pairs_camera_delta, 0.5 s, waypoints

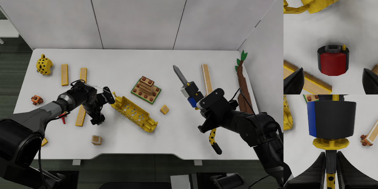R 222 60 642, -21 -7 98, 80 -58 14, 14. L -200 85 816, -4 43 90, 47 81 -36, 76. Camera 856, 2 -43 -90

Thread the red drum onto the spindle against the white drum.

R: rotation rx=+0.0 ry=+0.0 rz=+0.0 grip=-14 | L: position x=-2 y=+3 z=+1 rotation rx=-0.7 ry=+0.0 rz=+0.1 grip=+1
